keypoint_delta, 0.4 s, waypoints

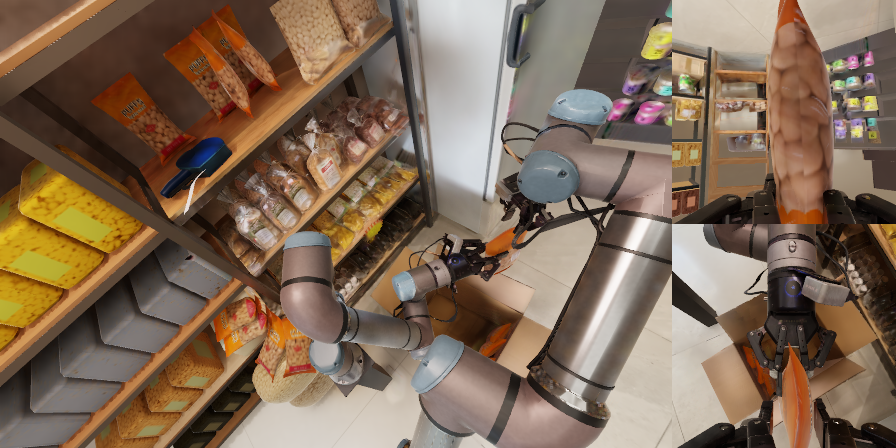R 224 678 385, -18 98 -5, -31 -1 95, 36. L 209 820 385, 94 16 31, -31 -1 95, 30. Camera 1805, -28 78 56, 94 34 0

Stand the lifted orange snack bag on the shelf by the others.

R500502500499501504501501496 L459485606501501497499500506
